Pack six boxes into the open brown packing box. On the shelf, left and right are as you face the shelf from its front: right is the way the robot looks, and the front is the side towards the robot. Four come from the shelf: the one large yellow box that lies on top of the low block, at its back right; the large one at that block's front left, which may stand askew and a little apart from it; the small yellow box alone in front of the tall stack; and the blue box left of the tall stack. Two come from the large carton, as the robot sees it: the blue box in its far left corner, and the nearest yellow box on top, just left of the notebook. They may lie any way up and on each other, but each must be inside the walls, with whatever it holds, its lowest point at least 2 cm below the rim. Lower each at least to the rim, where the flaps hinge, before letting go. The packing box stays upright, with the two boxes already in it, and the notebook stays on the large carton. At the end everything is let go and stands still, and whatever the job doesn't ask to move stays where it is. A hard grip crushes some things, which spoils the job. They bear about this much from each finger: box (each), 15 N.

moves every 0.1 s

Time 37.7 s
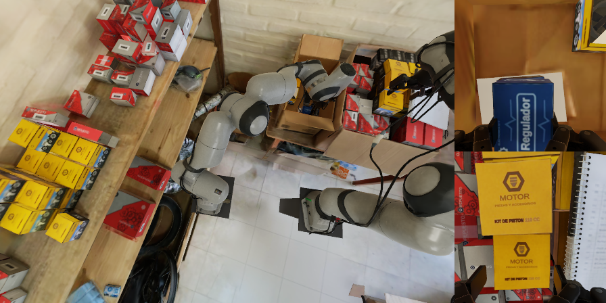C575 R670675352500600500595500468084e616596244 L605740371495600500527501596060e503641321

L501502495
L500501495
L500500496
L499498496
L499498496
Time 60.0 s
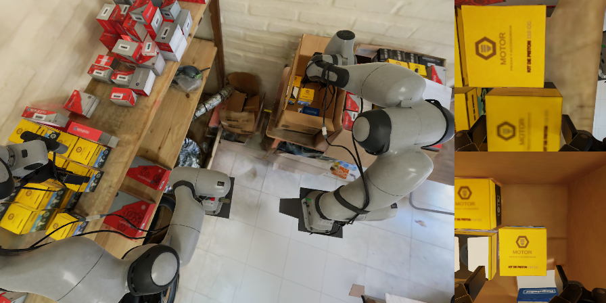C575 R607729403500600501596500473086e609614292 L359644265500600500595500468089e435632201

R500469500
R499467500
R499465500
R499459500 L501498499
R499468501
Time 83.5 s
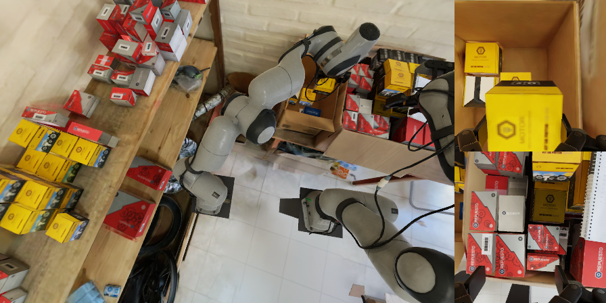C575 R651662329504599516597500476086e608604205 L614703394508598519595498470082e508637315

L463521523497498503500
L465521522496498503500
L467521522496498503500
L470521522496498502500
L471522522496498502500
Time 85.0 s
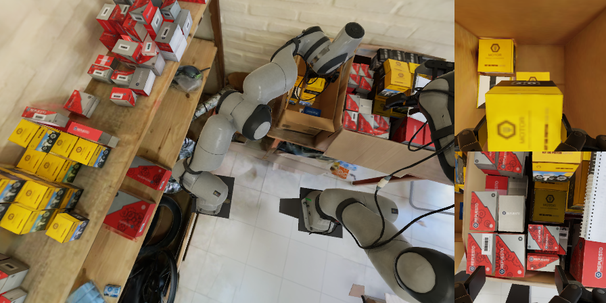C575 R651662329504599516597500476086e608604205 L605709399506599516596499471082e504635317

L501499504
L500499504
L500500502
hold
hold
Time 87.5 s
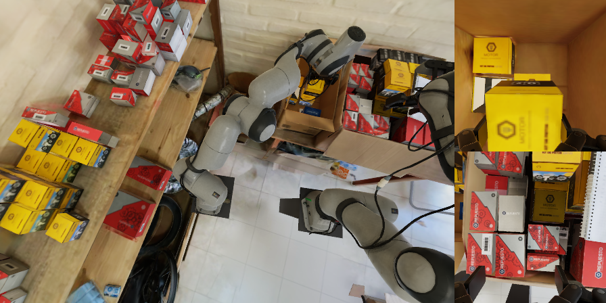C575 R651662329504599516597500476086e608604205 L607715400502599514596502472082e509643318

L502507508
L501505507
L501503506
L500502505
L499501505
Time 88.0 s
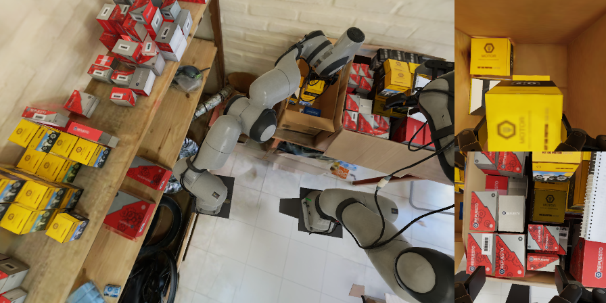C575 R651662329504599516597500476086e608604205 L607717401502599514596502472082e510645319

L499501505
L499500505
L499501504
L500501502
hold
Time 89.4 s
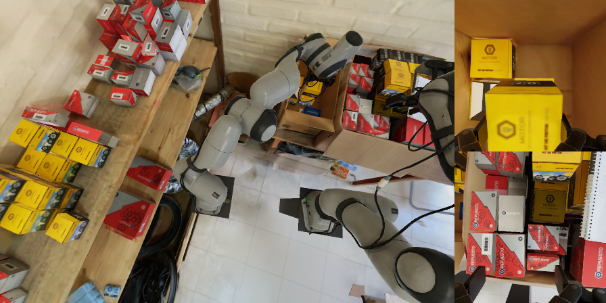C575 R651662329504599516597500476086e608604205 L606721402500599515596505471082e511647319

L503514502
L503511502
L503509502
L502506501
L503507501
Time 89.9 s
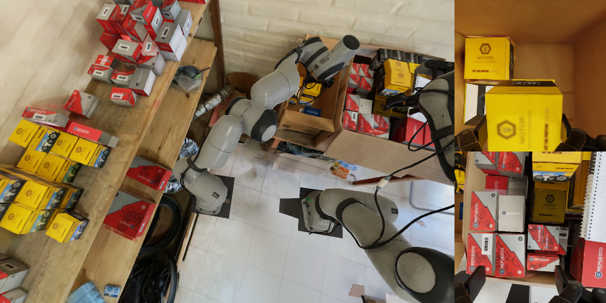C575 R651662329504599516597500476086e608604205 L607725403500599515596505471082e511649320

L502508501
L502507501
L502507501
L502507501
L502505501
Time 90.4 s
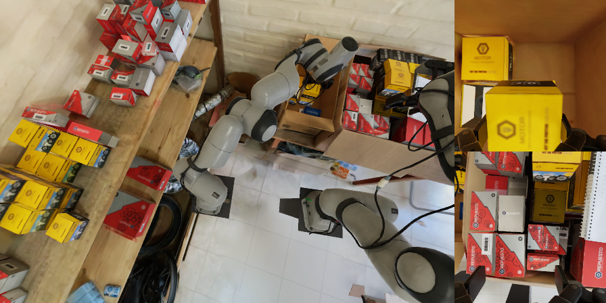C575 R651662329504599516597500476086e608604205 L607727403500599515596505471082e511650320

L502503500
L502502500
L502501500
hold
hold
hold
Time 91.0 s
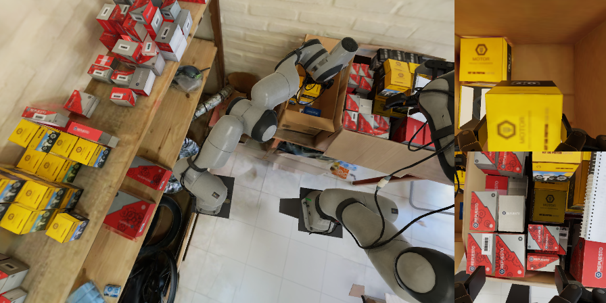C575 R651662329504599516597500476086e608604205 L608728403501599516596504471082e511650320

hold
hold
hold
L498499499
L498498500
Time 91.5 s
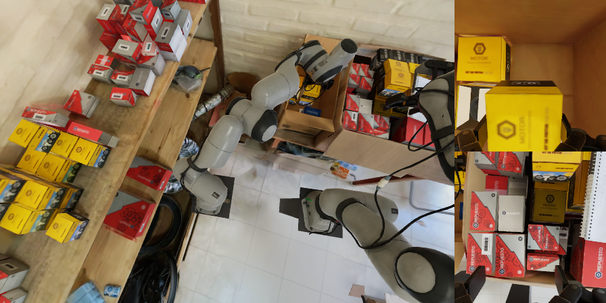C575 R651662329504599516597500476086e608604205 L608729403501599516596504472082e511650320

L498497500
L498497500
L498497500500500501507
L498497500500500501507
L498498499500500501507
L498500499
L498502498
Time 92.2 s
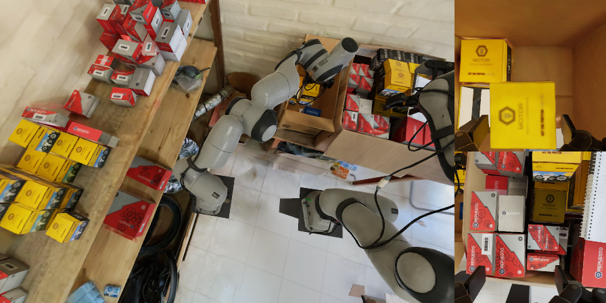C575 R651662329504599516597500476086e608604205 L608727403501599517596504472089e511650320

L498503498
L499503498
L500502499
hold
hold
L501476499502500498500
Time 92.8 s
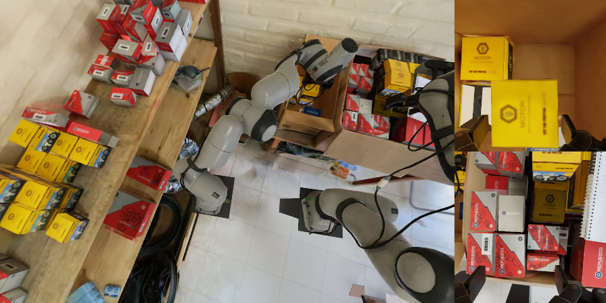C575 R651662329504599516597500476086e608604205 L607727403500599516596504472089e511648320

L501452498505501496500
L499429495507501495500
L497416492508501495500
L490415482507501495500
L487421474505500496500
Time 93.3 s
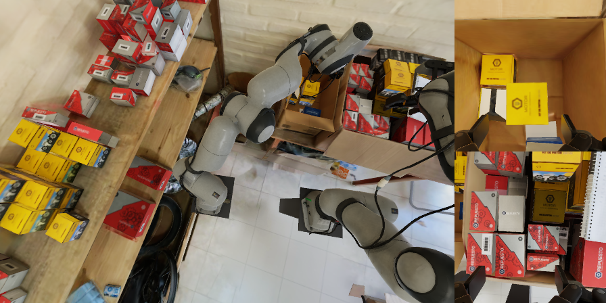C575 R651662329504599516597500476086e608604205 L608702402505597525596502472089e506635315

L482434464503500497500
L479443456
L477450450
L475452446497501499500
L468454447497501499500
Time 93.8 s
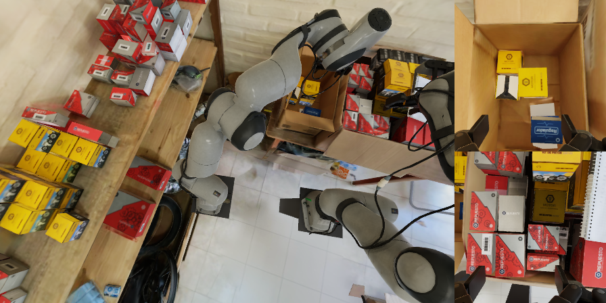C575 R651662329504599516597500476086e608604205 L601679388506596529596503471089e496617304

L463455448497500498500
L458464456497498498500
L454473463497496498500
L455480469497495498500
L455486474497494498500
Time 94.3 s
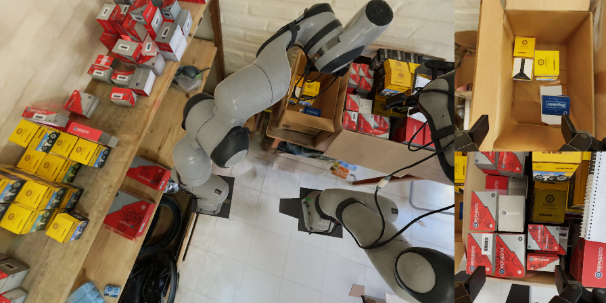C575 R651662329504599516597500476086e608604205 L586666376505596528597502476089e483604290

L456490477497494498500
L456491480497495497500
L456491481498495497500
L455490483499495496500
L456489484499496496500
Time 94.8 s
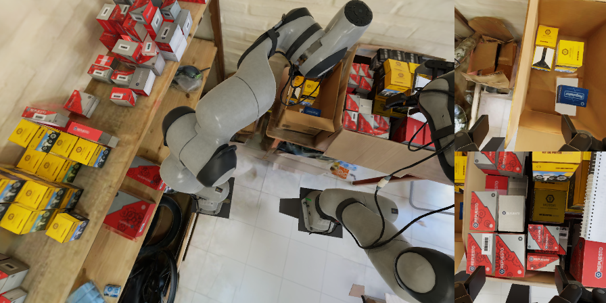C575 R651662329504599516597500476086e608604205 L568663370501597525599502487089e474599277

L456488485499496496500
L456488485499497496500
L457488486499497496500
L458488485499497496500
L458487484499497496500
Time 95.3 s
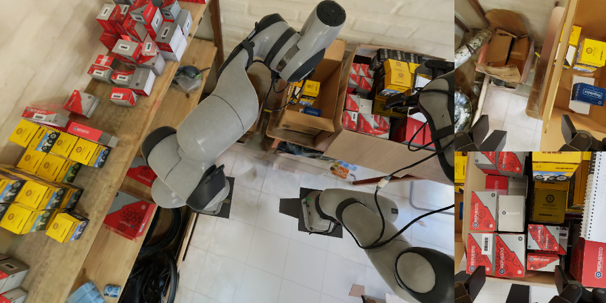C575 R651662329504599516597500476086e608604205 L550660367500597525600501497089e467597263

L458487484499497496500
L458485483499498496500
L458485483499498496500
L459484483499498496500
L460484484499497496500
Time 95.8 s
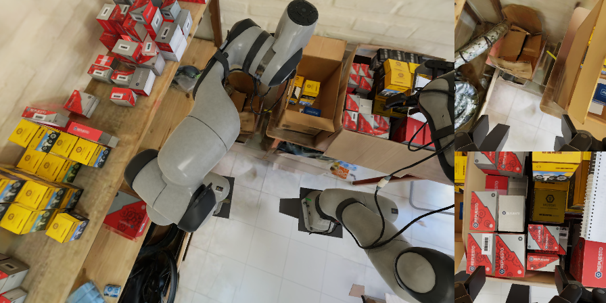C575 R651662329504599516597500476086e608604205 L532657363498597524600500506089e461597251

L460484484499497496500e482506469
L461484485499498496500
L462484484499498496500
L463484484499498496500
L465484484499498496500
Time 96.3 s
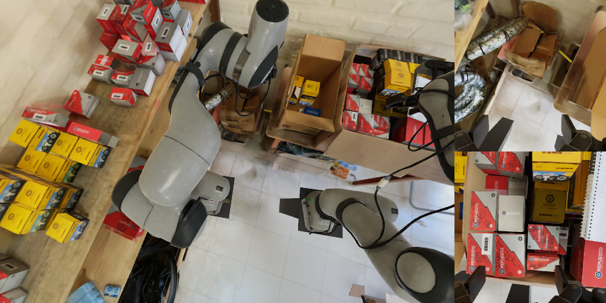C575 R651662329504599516597500476086e608604205 L513652359497598522599500515089e455599241

L464483484499498496500
L463483486500498496500
L462483487500498496500
L461483487500498497500
L461483487500498497500
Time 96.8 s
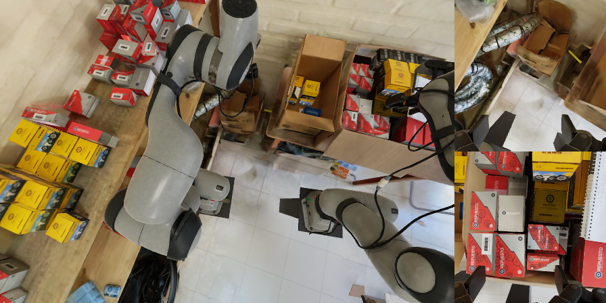C575 R651662329504599516597500476086e608604205 L497648354497598519597498524089e451602233

L461483488501498498500
L460482489501498498500
L458482490501498499500
L458482490501498499500
L457482491502498499500
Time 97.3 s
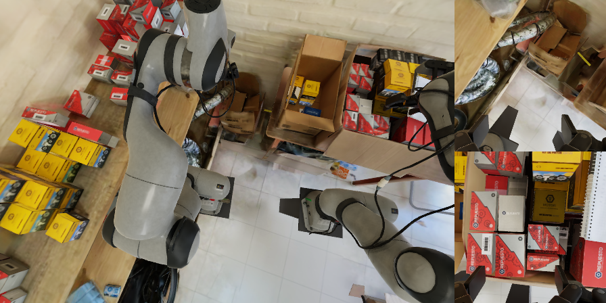C575 R651662329504599516597500476086e608604205 L480644350497599517594497533089e449606227

L457482491502498499500
L458482491502498500500
L457481490501498500500
L458480491501498500500
L458479491501498500500
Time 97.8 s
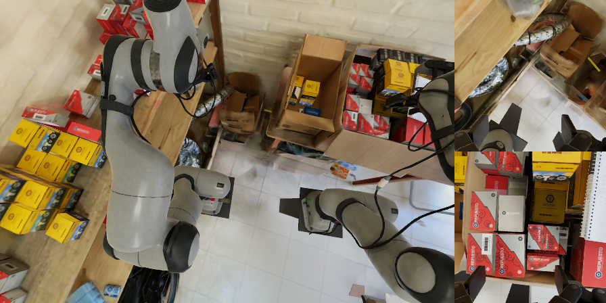C575 R651662329504599516597500476086e608604205 L463640345497599516591497541089e449608222

L457478492502498500500
L457477493502498500500
L458477493502498500500
L458476492501498500500
L457476491501497500500
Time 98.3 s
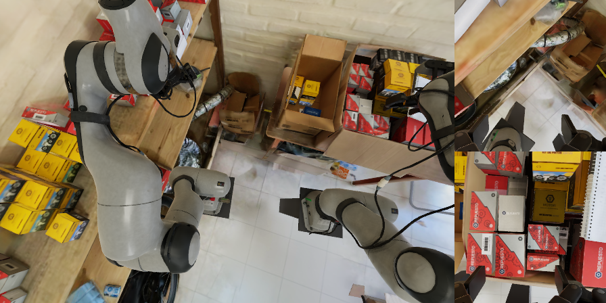C575 R651662329504599516597500476086e608604205 L445636341496599514587496549089e449609220

L458476491501497500500
L458476490501497500500
L458476488501498501500
L458476488501498501500
L459476486501498501500
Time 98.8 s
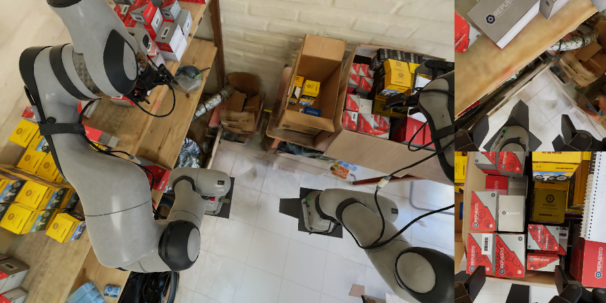C575 R651662329504599516597500476085e608604205 L428632335496599513583496556089e449610220

L460477484501498501500e509497503
L461477483501498501500e509496504
L461478481501497501500
L461480479500497501500
L462481478500497501500
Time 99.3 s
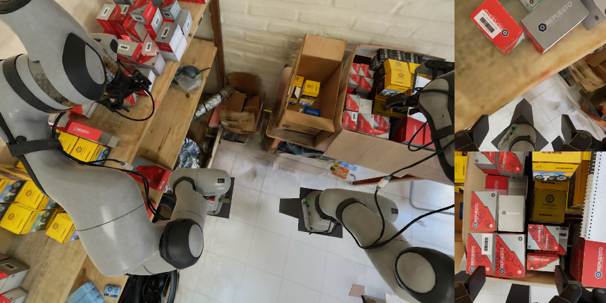C575 R651662329504599516597500476085e608604205 L413628326496599511577496564089e451610219

L464484476500498501500
L465485474500498501500
L467487473501498501500
L469488470501498502500
L470488467501497502500
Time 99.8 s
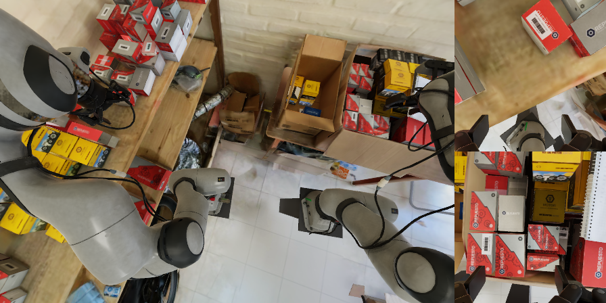C575 R651662329504599516597500476085e608604205 L399627315496600509571497570089e452611218

L472488465501498502500
L475488463502498501500
L476488462502498501500
L478488462502498502500
L480489461501498502500
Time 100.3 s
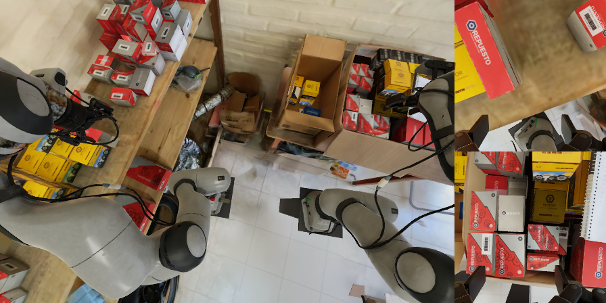C575 R651662329504599516597500476085e608604205 L389627299496600507565497576089e454613214

L482489460501498502500
L483489460501498502500
L484488459501497502500
L484488458501497502500
L485488458501498502500
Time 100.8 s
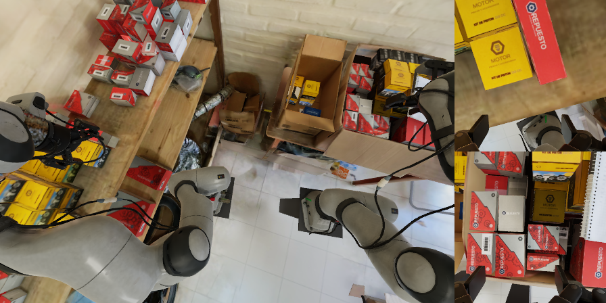C575 R651662329504599516597500476085e608604205 L382627282496600505557498582089e457616210

L486488457501498502500
L487489457501498502500
L487489458501498502500
L487488458501498503500
L487488457501498503500
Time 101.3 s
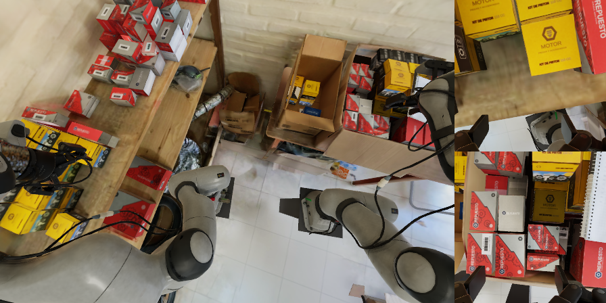C575 R651662329504599516597500476085e608604205 L377627265497600503550499587089e459618208

L487488457501498503500
L487488457501498502500e509501499
L487488457501498502500e508500501
L487488457501497502500
L486488457500497503500
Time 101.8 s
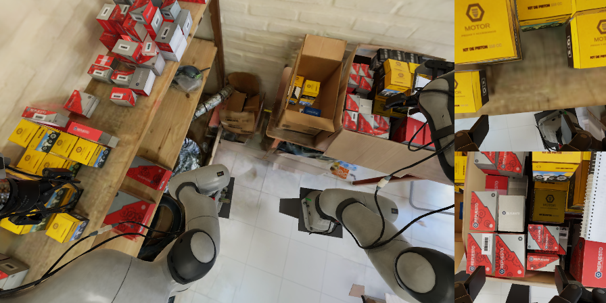C575 R651662329504599516597500476085e608604205 L372627247497600503542499591089e461620206

L485488457500497503500
L485488458500498502500
L482493461500498502500
L479498464500499502500
L478501469499499502500
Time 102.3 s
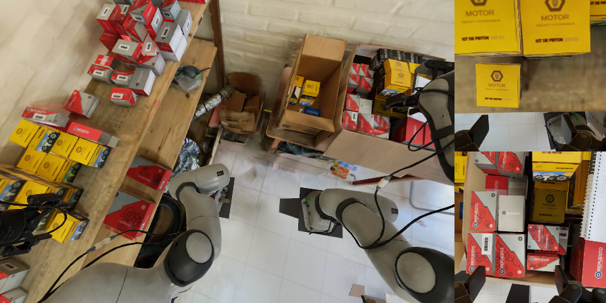C575 R651662329504599516597500476085e608604205 L366630230498600502534499594089e461621205

L481498480499501503500
L480499490500502504500
L480499496500504504500
L480500498500504504500
L481500499500504504500
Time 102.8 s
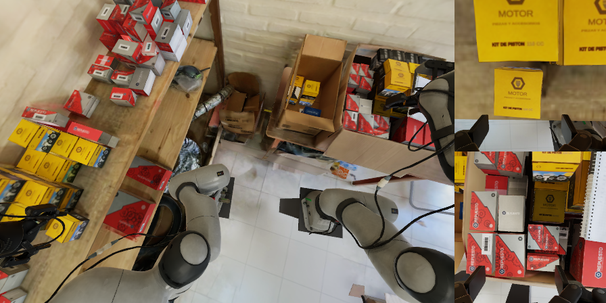C575 R651662329504599516597500476085e608604205 L361635224499600502532499595089e460622204

L483499501500504505500
L485497501500505505500
L487496502500505505500
L488496502500505505500
L487496502500504505500
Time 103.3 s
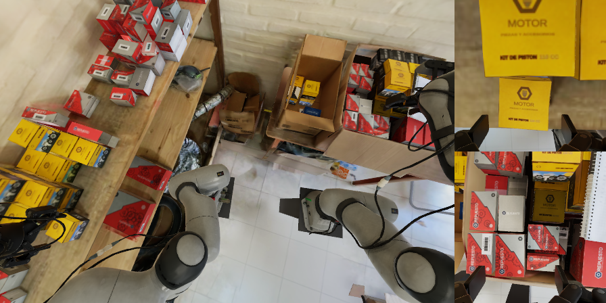C575 R651662329504599516597500476085e608604205 L358638222499600501532499595089e459622204

L487496502500504505500
L489494503500505505500
L491492504501505505500
L492490505501505505500
L493490504501504505500
L493490504501504505500
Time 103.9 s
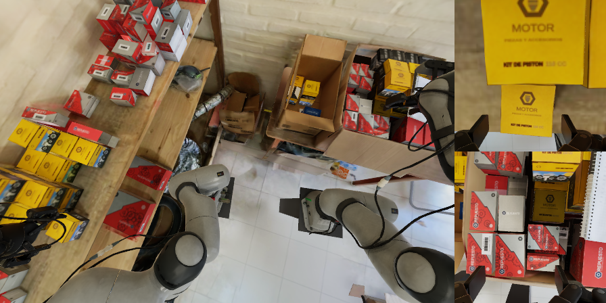C575 R651662329504599516597500476085e608604205 L356639222499600501532500595089e458622204

L493490504501504505500
L495490504501504504500
L497491503500503503500
L499493502
L500495501
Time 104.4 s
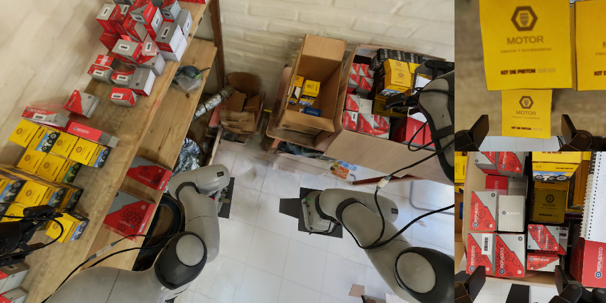C575 R651662329504599516597500476085e608604205 L355637223495600501536501593089e458622204

hold
hold
hold
hold
hold
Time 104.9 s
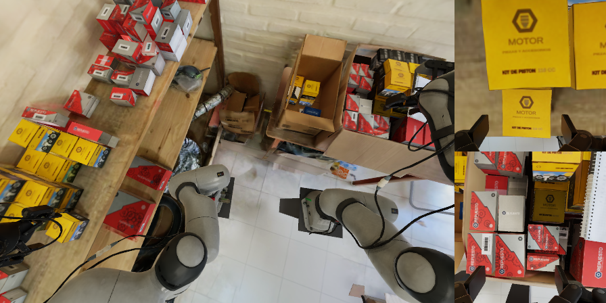C575 R651662329504599516597500476085e608604205 L355636223494600502536500593089e458623204

hold
hold
hold
L499507500
L496513501500501499500
L496520501
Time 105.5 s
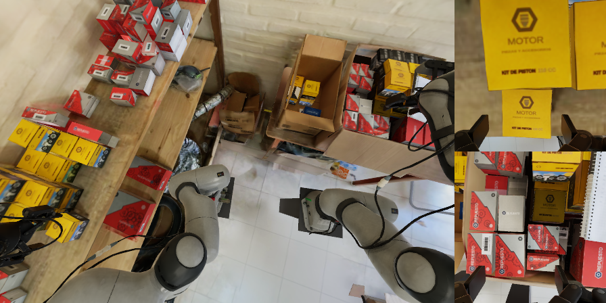C575 R651662329504599516597500476085e608604205 L355637223495600501536501593089e458623203

L497526501
L497527502
L497526502
L498521502
L499516501
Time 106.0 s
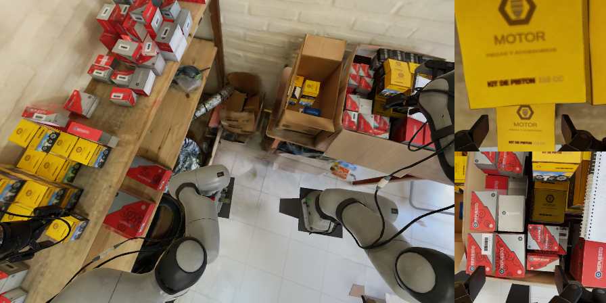C575 R651662329504599516597500476085e608604205 L354644223497600501539500592089e458626201

L499510501
L499507500
L499505500500498502475
L499505500500498502475
L499505500500498502476
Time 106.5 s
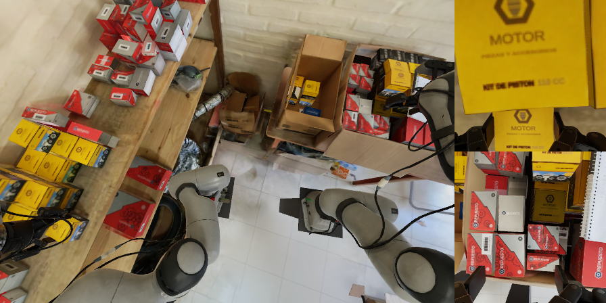C575 R651662329504599516597500476085e608604205 L354645223496600502539500592067e458627200

L500505500500498501493
L501505500
L501505500
L502504501
L502503501
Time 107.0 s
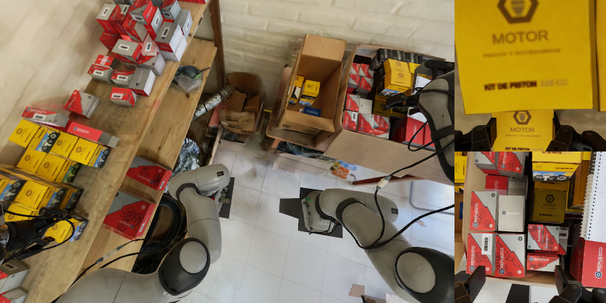C575 R651662329504599516597500476085e608604205 L353646223494600501538501593064e460627200

L502492501
L502481500
L508466498
L514452497
L522439499
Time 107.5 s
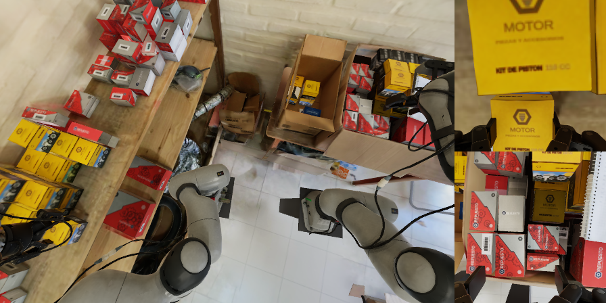C575 R651662329504599516597500476085e608604205 L356642221494600501536501593063e460626201

L528432503
L529439516
L528448529
L523460532
L521468537
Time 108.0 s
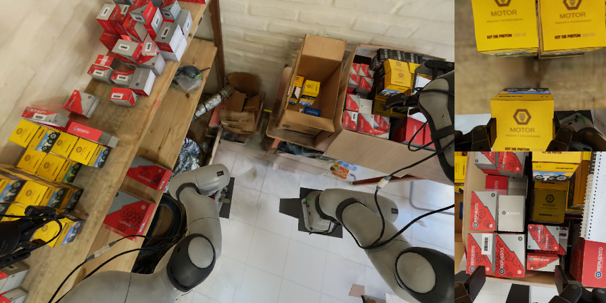C575 R651662329504599516597500476085e608604205 L366627226493600503537500593063e462623203

L520473538
L519476538
L514481529
L513484526
L512486523
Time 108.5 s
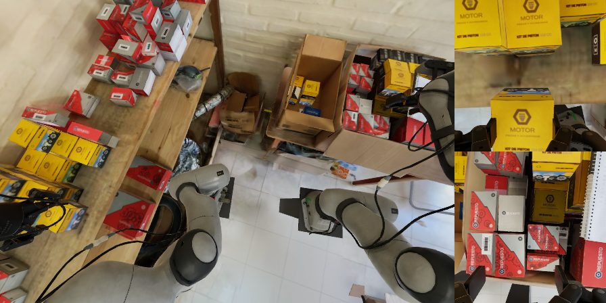C575 R651662329504599516597500476085e608604205 L371622236493600502537500593063e463620206

L512486523
L511486522
L509486520
L508487519
L508487518
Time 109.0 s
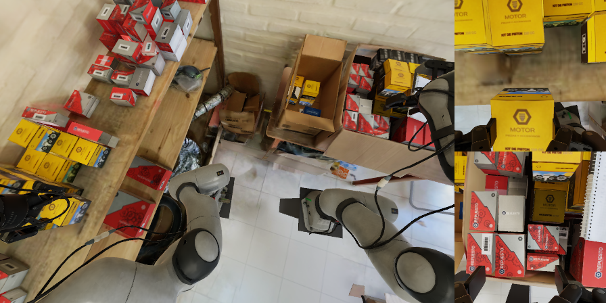C575 R651662329504599516597500476085e608604205 L374621240493600503537500593063e464620207

L508487518
L508487518
L506488516
L505489514
L504490512
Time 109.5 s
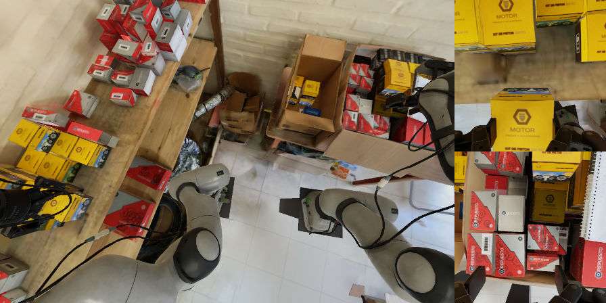C575 R651662329504599516597500476085e608604205 L375620242493600502537500593063e464619207

L503490511
L503490510
L503489510
L502489508
L501490506
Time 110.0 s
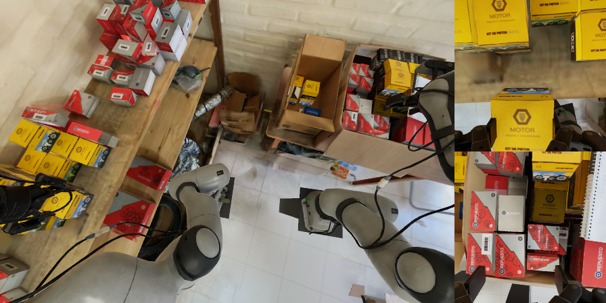C575 R651662329504599516597500476085e608604205 L376619245495600502537500593063e464618209

L499492503
L499496501
L499499499
L500501497
L500502497
